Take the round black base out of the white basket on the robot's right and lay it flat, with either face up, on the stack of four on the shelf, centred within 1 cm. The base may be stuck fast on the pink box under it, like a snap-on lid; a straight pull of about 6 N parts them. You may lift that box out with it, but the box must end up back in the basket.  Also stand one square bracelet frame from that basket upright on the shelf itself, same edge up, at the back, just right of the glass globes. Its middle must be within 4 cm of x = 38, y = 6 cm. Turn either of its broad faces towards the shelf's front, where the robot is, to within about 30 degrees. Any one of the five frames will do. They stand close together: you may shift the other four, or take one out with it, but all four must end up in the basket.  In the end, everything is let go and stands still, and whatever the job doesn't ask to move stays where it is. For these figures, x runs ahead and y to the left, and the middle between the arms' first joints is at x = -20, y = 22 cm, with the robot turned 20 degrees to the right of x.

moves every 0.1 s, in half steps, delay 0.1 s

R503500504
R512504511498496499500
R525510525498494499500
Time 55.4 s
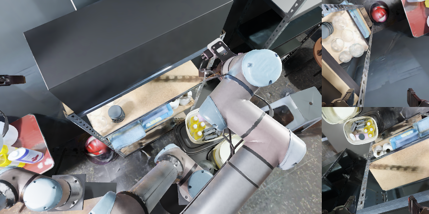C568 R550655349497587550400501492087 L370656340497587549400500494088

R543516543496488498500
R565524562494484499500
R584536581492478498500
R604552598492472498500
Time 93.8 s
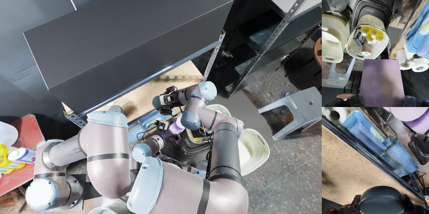C568 R496733350438577515476500403071 L522770326555564553430500572056

R452496504500512500490
R450496505500512500490
R457496504500510500490
R456498502499510502490
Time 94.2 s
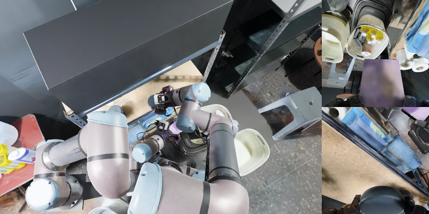C568 R491732351439577519471501404071 L522770326555564553430500572056

R454500501499510502490
R453500500497510501490
R451500499498508499490
R451502499498508499490
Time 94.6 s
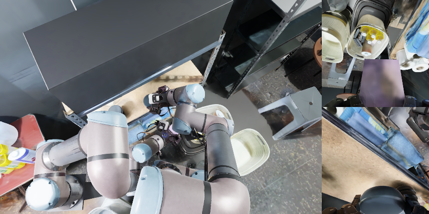C568 R485732351439576521467500405071 L522770326555564553430500572056

R451502499498508499490
R451502499500510500490
R458502498500508500490
R458502498500508500490
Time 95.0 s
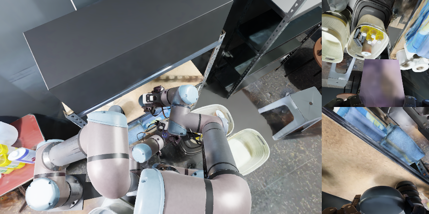C568 R479732351440577523464500407071 L522770326555564553430500572055

R456502497500508500490
R454502498500508500490
R452504497497508501490
R451504499497510501490
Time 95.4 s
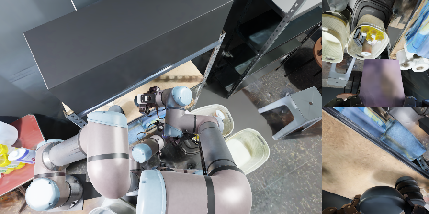C568 R474731351441577526461501408071 L522770326555564553430500572055

R451504499497510501490
R453502500500510500490
R457500500500508500490
R462500500500508500490
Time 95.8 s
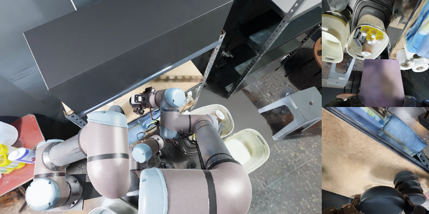C568 R468732351442577527457500409071 L522770326555564553430500572055

R463500501500506500490
R466502500
R468502501500506500490
R472502501
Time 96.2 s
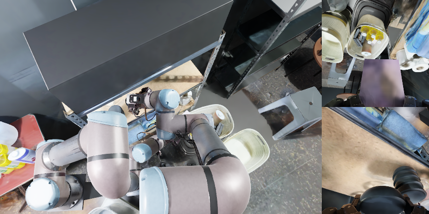C568 R463731351442576529455500411071 L522770326555564553430500572055

R475502500
R477502501498504499490
R479502500
R481502501498504499490
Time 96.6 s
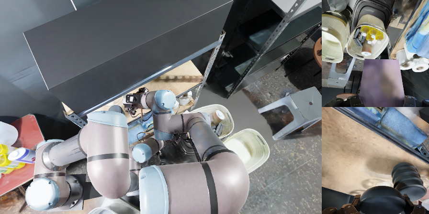C568 R460731351443576530454500411071 L522770326555564553430500572055

R484502500
R487502500
R487502500500504500490
R488502501
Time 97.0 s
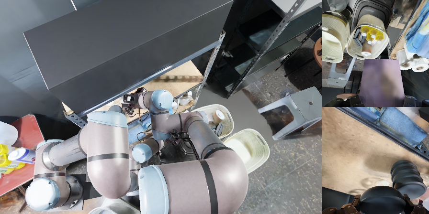C568 R458731351443577531452500412071 L522770326555564553430500572055

R488502501
R491502500
R491504500
R493504501
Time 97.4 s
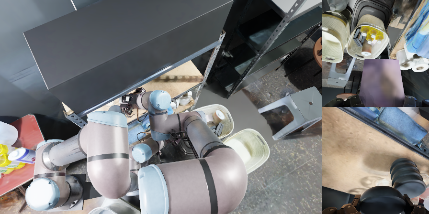C568 R457731351444576531451500413071 L522770326555564553430500572055

R493504501
R493502501500502500490
R493502501
R493502501
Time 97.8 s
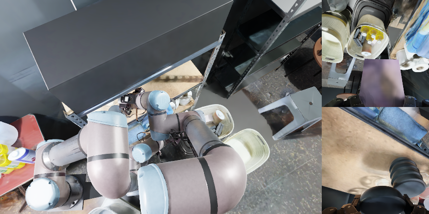C568 R456731351444576531451500413071 L522770326555564553430500572055

R493502501
R493502501498502499490
R493504501
R494504499
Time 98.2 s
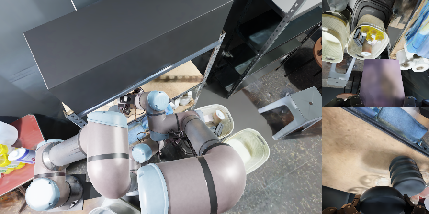C568 R455731352444576532450500413071 L522770326555564553430500572055

R496504500
hold
hold
hold
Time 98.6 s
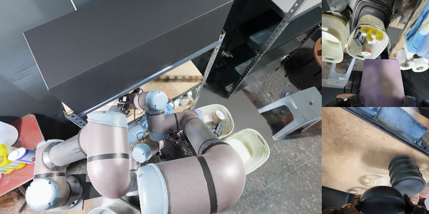C568 R454731352444577532450500413071 L522770326555564553430500572055

hold
R490502493
R482502486
R473502479
R466502475
R463504471
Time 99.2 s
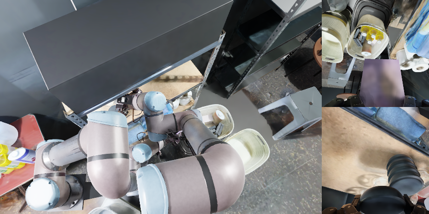C568 R452731350444577532450500413071 L522770326555564553430500572055

R461504470
R463504471
R465506472
R467510476
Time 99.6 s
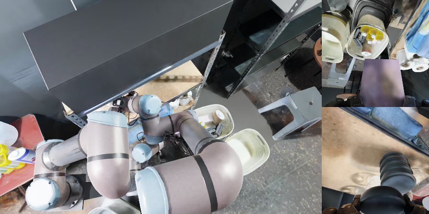C568 R448731347444577532450500413071 L522770326555564553430500572055

R469512477
R473512479
R475512480
R478512482
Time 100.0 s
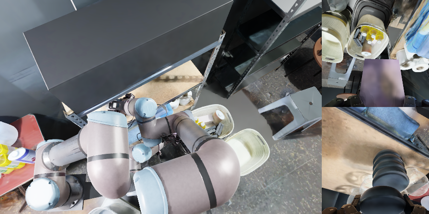C568 R444733345444577532450500413071 L522770326555564553430500572055

R479512484
R481510485
R482510486
R484508487
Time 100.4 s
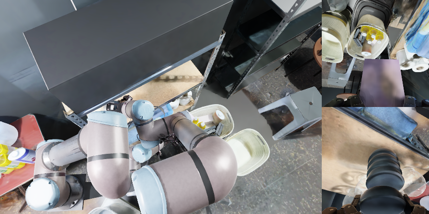C568 R441734343444577532450500413071 L522770326555564553430500572055

R488506489
R492508494
R496510495
R499510497
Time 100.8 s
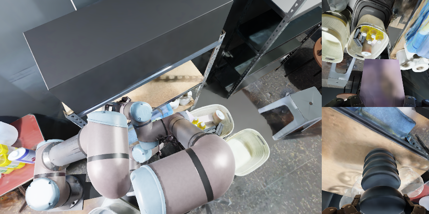C568 R439735341444577532450500413071 L522770326555564553430500572055

R499512497
R501512498
R501512498
R501510498
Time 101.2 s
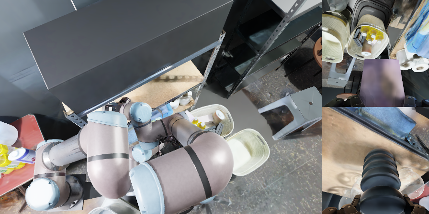C568 R439736341444577532450500413071 L522770326555564553430500572055

R501508498
R501508498
R501508498
R501510498
